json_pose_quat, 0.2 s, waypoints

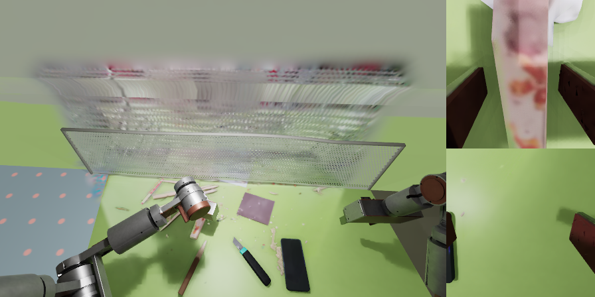R 382 -426 164, 25 1 -97, -1 -100 -1, 84. L 474 94 18, 19 -6 -98, -33 -95 0, 53. Base. Camera 61 -1 814, 71 1 -71, 1 -100 -1
{"right": {"position": [0.382, -0.426, 0.164], "rotation": [0.007, -0.992, 0.006, -0.127], "gripper": 0.084}, "left": {"position": [0.474, 0.094, 0.018], "rotation": [0.015, 0.981, -0.164, 0.102], "gripper": 0.053}, "base": [0.000, 0.000, 0.000]}

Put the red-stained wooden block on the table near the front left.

{"left": {"gripper": 0.044}, "base": [0.000, 0.000, 0.001]}
